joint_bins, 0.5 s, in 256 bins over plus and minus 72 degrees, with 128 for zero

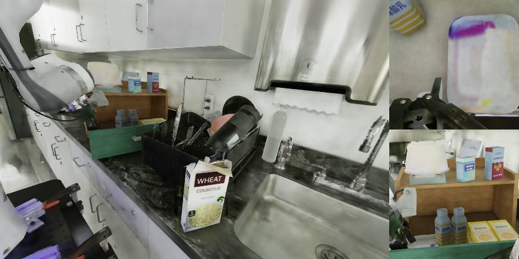R joints 8 -8 19 -162 -79 173 -60, 351 222 61, 46 5 -89, -25 -95 -18, 88. Camera 91 -488 352, 75 58 -32, 63 -77 9

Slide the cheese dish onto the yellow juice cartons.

134 108 146 130 97 104 103 255
